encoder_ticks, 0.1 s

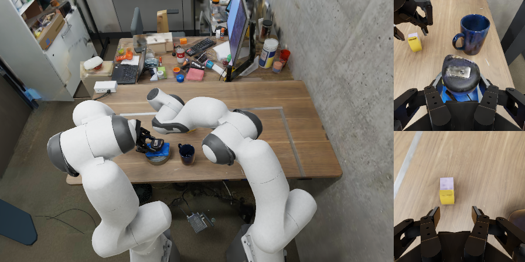R joints 35 44 1 -85 -25 119 77, 595 96 93, 11 -36 -93, -95 -32 0, 54. L joints 22 16 -4 -133 -50 120 99, 466 251 114, -1 -71 -71, -100 0 0, 60. Camera -185 45 1152, 57 -2 -82, -5 -100 -1
2451,2546,2064,1086,1762,3398,2922,54,2297,2231,2000,536,1484,3418,3177,60

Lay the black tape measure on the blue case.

2460,2572,2060,1123,1753,3385,2917,54,2297,2245,1999,539,1480,3426,3188,20
